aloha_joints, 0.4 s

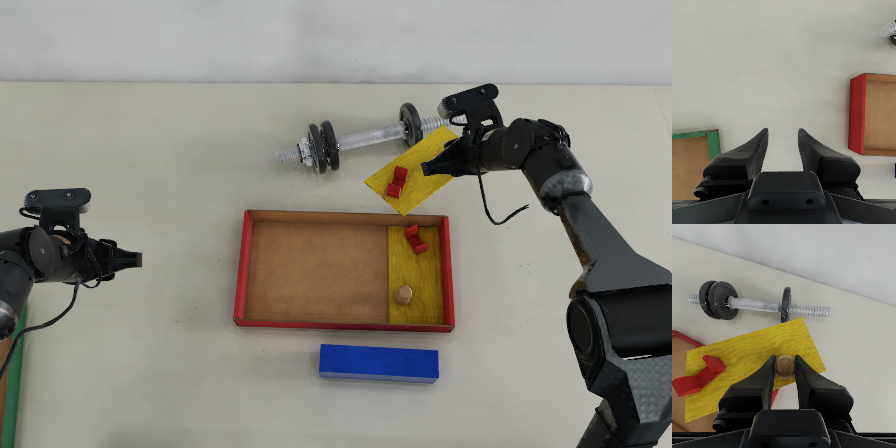R joints 8 113 -87 19 39 -26, 491 -188 142, 45 24 -86, 40 -92 -5, 24. L joints 9 80 -48 -5 42 13, 300 338 142, 35 0 -94, 1 -100 1, 39. Camera 11 0 909, 42 0 -91, 2 -100 1
[0.159, 1.404, -0.836, -0.095, 0.727, 0.221, 0.40, 0.144, 1.978, -1.523, 0.324, 0.687, -0.446, 0.24]

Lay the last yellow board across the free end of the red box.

[0.159, 1.404, -0.836, -0.095, 0.727, 0.221, 0.40, 0.248, 1.985, -1.508, 0.466, 0.756, -0.635, 0.00]
